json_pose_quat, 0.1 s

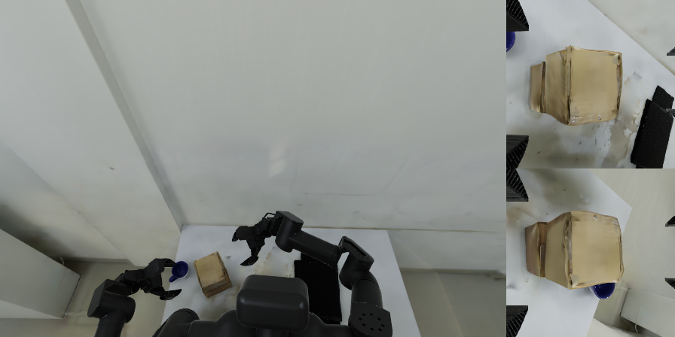R 370 126 255, -23 60 -77, 91 41 4, 105. L 261 363 253, 29 -58 -76, -91 -41 -4, 105. Camera -54 39 1388, 63 2 -78, 3 -100 0
{"right": {"position": [0.370, 0.126, 0.255], "rotation": [0.274, -0.506, -0.792, -0.202], "gripper": 0.105}, "left": {"position": [0.261, 0.363, 0.253], "rotation": [0.173, 0.784, -0.515, 0.300], "gripper": 0.105}}

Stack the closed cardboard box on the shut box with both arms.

{"done": true}
